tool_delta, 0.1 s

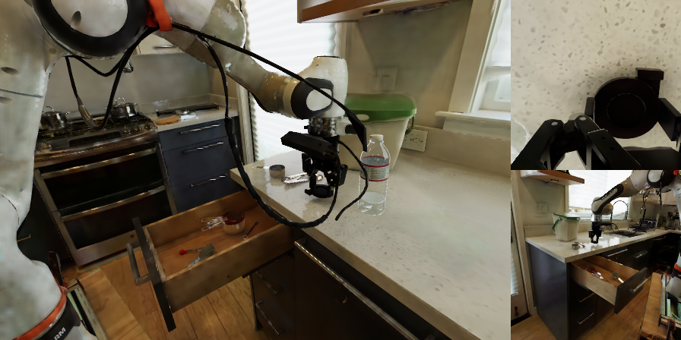R 159 353 629, -3 100 2, -56 -3 83, 63. Camera 380, -3 40 92, 100 8 0

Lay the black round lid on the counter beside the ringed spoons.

R490496515503499504459
